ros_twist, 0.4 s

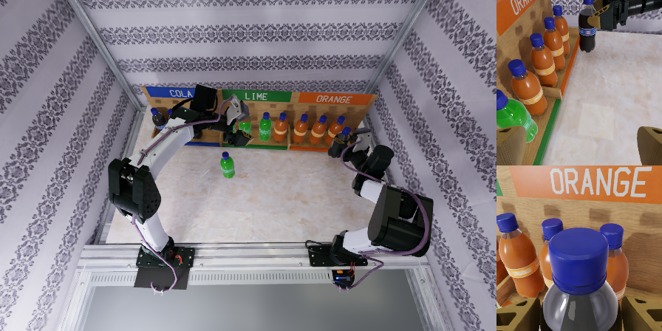R 397 -356 164, 95 26 -17, 26 -97 -3, 54. L 379 2 252, 10 -90 -43, -99 -11 0, 75. Camera -104 1 848, 49 1 -87, 0 -100 -1

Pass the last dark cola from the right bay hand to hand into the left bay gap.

right_twist: {linear: {x: -0.001, y: 0.142, z: -0.002}, angular: {x: 0.00, y: -0.01, z: 0.40}}
right_gripper: {position: 0.013}
left_twist: {linear: {x: 0.000, y: 0.001, z: 0.001}, angular: {x: 0.00, y: 0.00, z: 0.01}}
left_gripper: {position: 0.076}
